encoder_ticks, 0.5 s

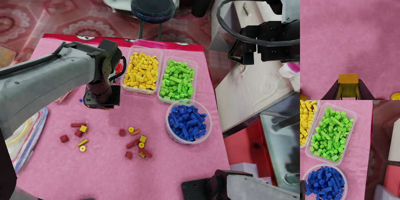R joints -12 77 99 -83 -5 -10, 280 -277 313, 48 -1 -88, -1 -100 0, 98. L joints -27 106 74 -57 0 -20, 303 81 55, 2 -1 -100, -11 -99 1, 17. Camera 66 12 560, 43 -15 -89, -14 -99 9
1907,2930,3172,1104,1987,1932,98,1746,3257,2891,1403,2048,1824,17

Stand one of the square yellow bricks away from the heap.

1907,2930,3172,1104,1987,1932,98,1764,3276,2879,1418,2046,1824,11
